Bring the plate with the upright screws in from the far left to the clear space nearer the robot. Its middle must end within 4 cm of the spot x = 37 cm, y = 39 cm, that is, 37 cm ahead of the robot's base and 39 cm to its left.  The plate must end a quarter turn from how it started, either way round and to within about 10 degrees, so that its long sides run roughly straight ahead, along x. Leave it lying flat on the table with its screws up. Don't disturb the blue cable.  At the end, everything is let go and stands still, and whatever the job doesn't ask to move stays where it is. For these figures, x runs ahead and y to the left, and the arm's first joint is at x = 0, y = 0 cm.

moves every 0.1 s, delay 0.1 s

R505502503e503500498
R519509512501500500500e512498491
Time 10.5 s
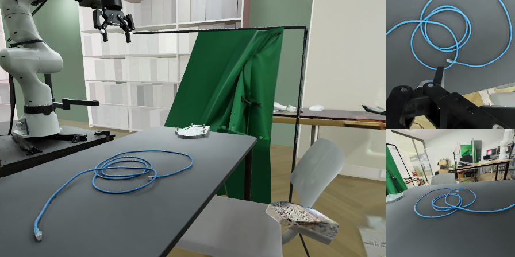C513 R433476489512599493569496572088e315407543

R540519527503501500500e527498482
R564533545505501501500e546498474
R585547565506502502500e567501470
R598562586506502503500e587507473
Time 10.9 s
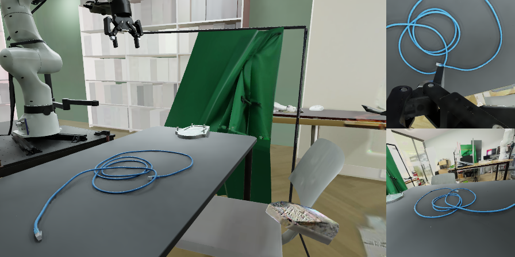C513 R442482498512599496569494572088e321407540

R576549564504502503500e572508481
R576559578504503504500e581516490
R573570595503504504500e586525502
R557553575502503503500e567521505
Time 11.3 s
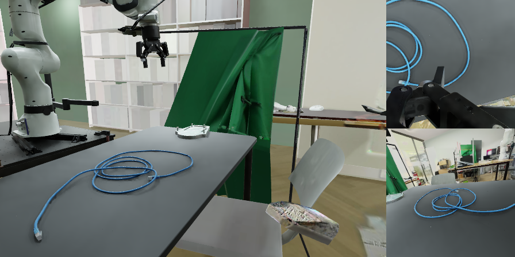C513 R463500524508600502570493571088e341409535

R553569596500503504500e574530518
R546580609499503504500e575539531
R536561581498503502500e557532526
R528572593497503503500e557540536
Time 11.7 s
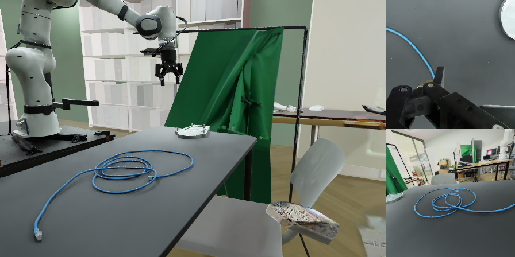C513 R475522556503600504571495570088e360417540

R519576594497503502500e552545542
R512578596497503502500e546547547
R506572587496502501500e538545546
R506553561497502500500e527536535
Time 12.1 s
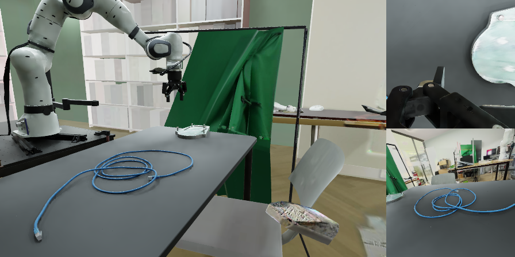C513 R477545586499600503572499569088e374427551

R510528530497502499500e517523520
R514508506498502498500
R516496494
R513493493
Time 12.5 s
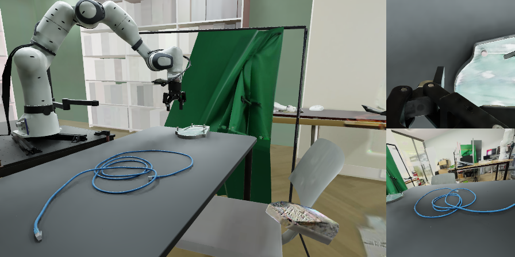C513 R476556599498600500573501569088e379435559

R509495496
R506496498
R505497498
R505497498
R505497498
R505497498
R505498498
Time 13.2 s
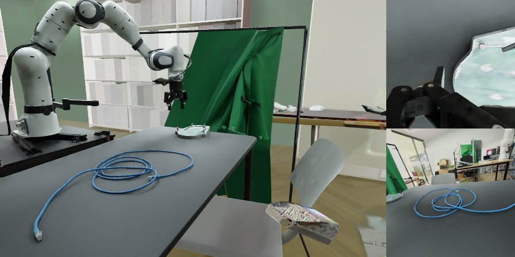C513 R478555598500600500573500568088e379435559

R503499498
R502500499
hold
hold
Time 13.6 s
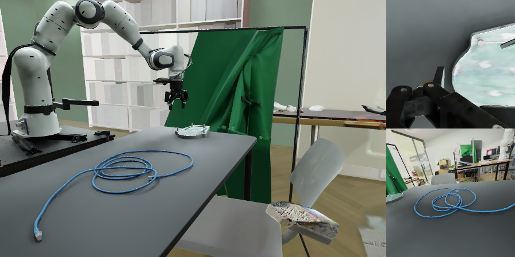C513 R479554597500600500573500568088e379435558

hold
R500506501500500501460
R500511502500499501460
R500524505500499501460
R501535508500498501470
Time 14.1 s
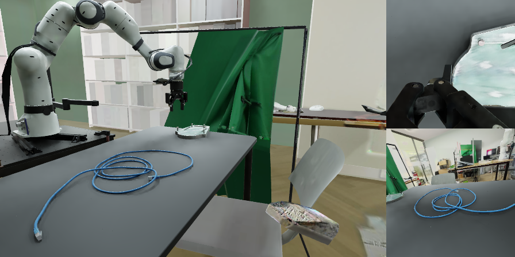C513 R479556597500600500573500568069e380436559

R502545509501498500480
R504551510501497499490
R504550509
R504546507
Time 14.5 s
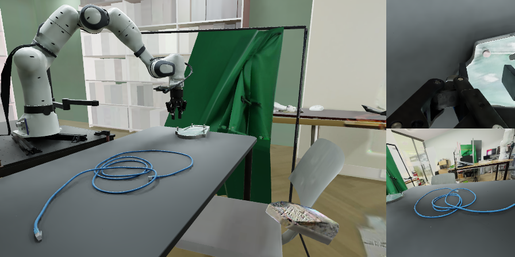C513 R478568598498600499573502569044e384441560

R505537506
R505529506
R505519506
R504513505
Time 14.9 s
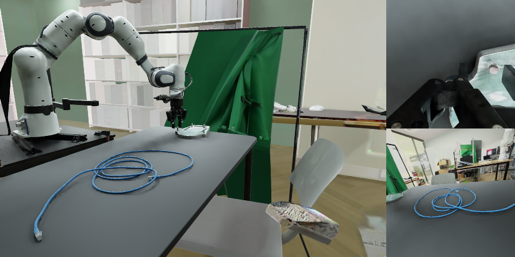C513 R478580598498600499572502569044e388448562

R504506505
R503503505
R503501505
R502500504
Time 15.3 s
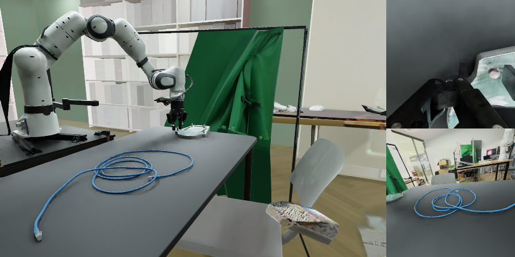C513 R479582599498600499572502569044e389450562

R502501504
R501501504
R501501504
R501501504
R501501504
R501501504
R501501503
R500501502
hold
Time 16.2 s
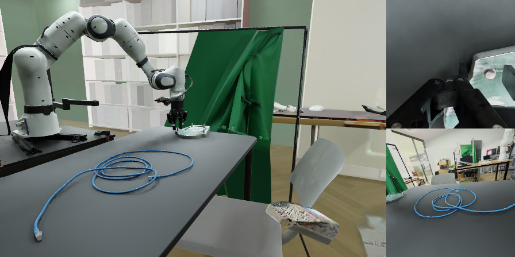C513 R479582600500600500572501569044e389450563

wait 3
R500500502
R500500504
R500500503500500500460
R500500503500500500460
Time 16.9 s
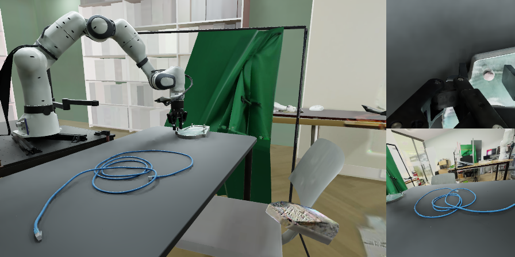C513 R479582600500600500571500570042e389450563

R501500502500501500460
R501500501500501500470
R501500500500501500480
R500500500500501500487
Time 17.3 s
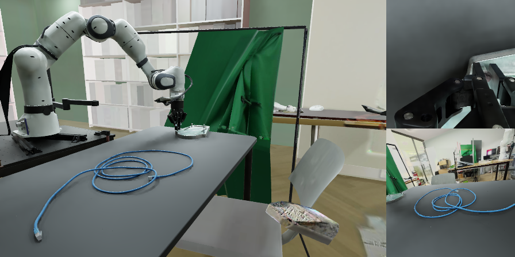C513 R479582601500600500571500570013e389450563

R500500500500501500487
R500500500500501500487
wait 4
R499490500
R498481500
R495481499500499500490
R491481499500498500490
R486481498500496500490
R480481498500494501490
R473481496500492501490
R468481495500490501490
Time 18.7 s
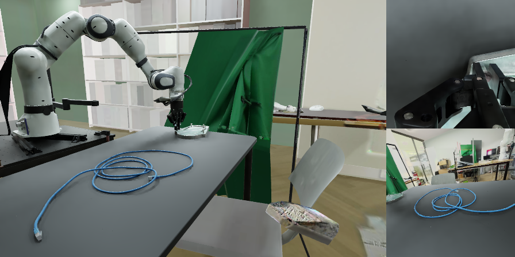C513 R478582601500600500570500572013e388449563

R462481492500487500490
R458481490500485500490
R454481485500483501490
R451481481500481501490
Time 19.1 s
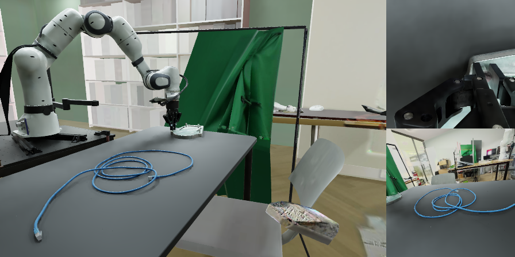C513 R471582599501600500562500578013e386444562

R450481476500479501490
R449481472500477501490
R450481468500475501490
R450481464500474501490
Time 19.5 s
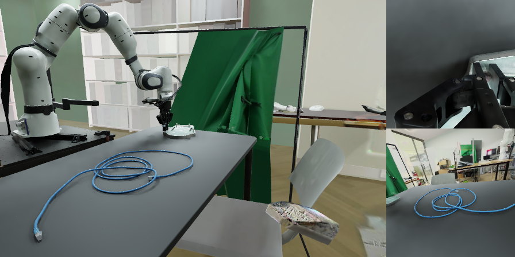C513 R461582595500600500546500589013e382438558

R454481461501474500490
R456481460501473500490
R461481457500472500490
R465482456500472500490
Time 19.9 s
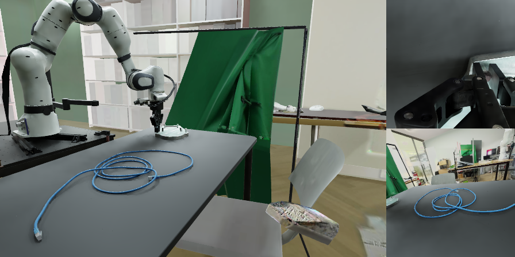C513 R450582585499600500523500597013e379432552

R471482456500471499490
R475481456500471499490
R481481456500471499490
R485482457500471499490
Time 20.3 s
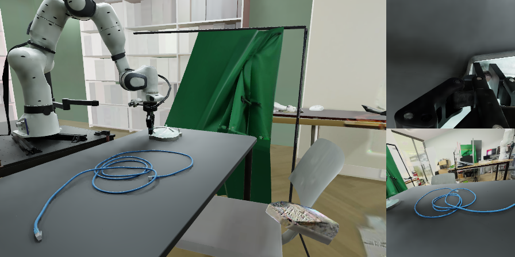C513 R444582573498600500496500600013e376428545

R492482459500471498490
R497482461500471498490
R502482464500471498490
R506482466499471498490
